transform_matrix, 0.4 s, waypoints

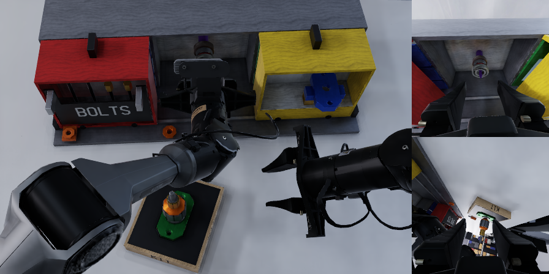R 257 -86 110, 13 67 -73, -97 -8 -25, 47. L 476 21 98, 91 4 -42, 4 -100 -1, 55. Camera -9 17 755, 48 0 -88, 1 -100 0
right matrix: 0.227 -0.965 0.129 0.257 -0.734 -0.083 0.674 -0.086 -0.640 -0.248 -0.727 0.110; gripper: 0.047
left matrix: 0.420 0.039 0.907 0.476 0.005 -0.999 0.041 0.021 0.907 -0.012 -0.420 0.098; gripper: 0.055

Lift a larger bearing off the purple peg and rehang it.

right matrix: 0.227 -0.965 0.128 0.257 -0.734 -0.084 0.674 -0.086 -0.640 -0.247 -0.728 0.110; gripper: 0.048
left matrix: 0.420 0.060 0.906 0.492 0.022 -0.998 0.056 0.021 0.907 -0.004 -0.420 0.098
